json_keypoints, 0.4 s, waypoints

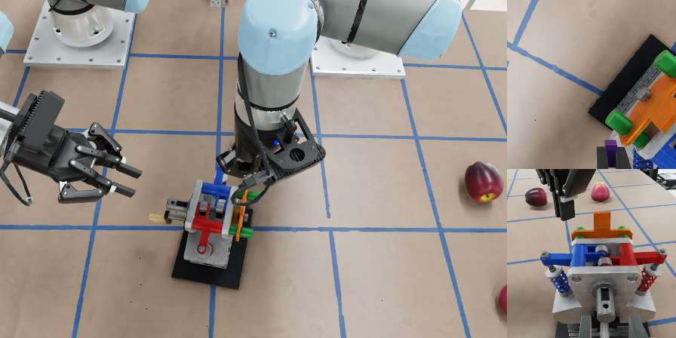R 561 -136 218, 16 86 -49, 98 -18 0, 29. L 544 63 221, 0 0 -100, 47 -88 0, 8. Camera 866 18 799, -50 6 -87, 2 100 6
{"right": {"points": [542.1, -238.5, 276.8, 536.9, -131.3, 217.8, 584.8, -140.2, 217.6]}, "left": {"points": [544.2, 63.6, 341.3, 550.9, 50.8, 221.4, 537.5, 75.7, 221.3]}}

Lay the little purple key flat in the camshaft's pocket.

{"right": {"points": [542.4, -238.1, 277.5, 537.2, -131.0, 218.3, 585.4, -139.9, 218.1]}, "left": {"points": [574.5, -61.0, 332.6, 584.3, -63.8, 212.6, 565.0, -58.3, 212.6]}}
